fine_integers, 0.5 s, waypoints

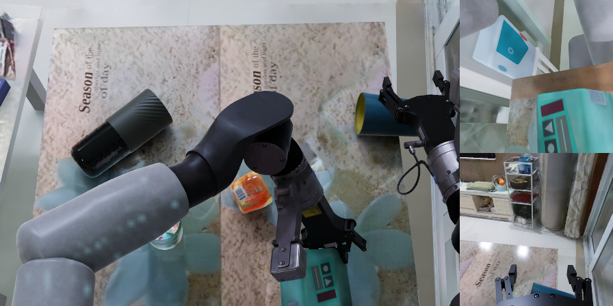R 567 -228 257, 94 14 -30, 15 -99 -2, 71. L 346 -132 95, -47 -47 -75, -7 87 -50, 3. Camera 121 43 1077, 38 0 -93, 0 -100 0
56710,-22800,25673,-24512,-1673,-17940,7060,34639,-13240,9536,-805,-25545,7044,312

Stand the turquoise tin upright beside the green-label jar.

56710,-22800,25673,-24512,-1673,-17940,7060,34577,-7779,12946,-6038,-29158,8888,0
